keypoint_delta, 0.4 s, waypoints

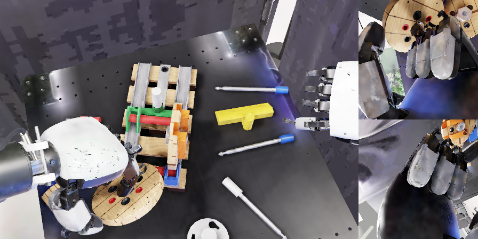R 206 538 289, -24 97 -7, 96 23 -15, 27, tips 33 96 71, 33 43 77, 25 75 6, 39 75 -6, 52 74 -22. L -98 576 186, 38 83 -40, 56 13 82, 41, tips 23 -101 70, 21 -35 73, 23 -72 9, 39 -70 -3, 56 -67 -12. Camera 698, 0 87 49, 100 0 0

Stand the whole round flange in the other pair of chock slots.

R500500500504501499495499500t500500500 L472501551531446449585450513
